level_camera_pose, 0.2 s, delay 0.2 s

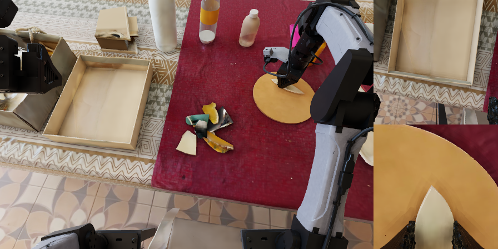R 329 534 423, 0 100 -3, 60 2 80, 33. L -263 254 209, 1 89 45, 100 -1 -1, 94. Camera 552, 0 90 44, 100 0 0
R582633356500600497560502580033 L434564302501589545600499499094

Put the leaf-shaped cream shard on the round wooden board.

R580624354497600496562505578048
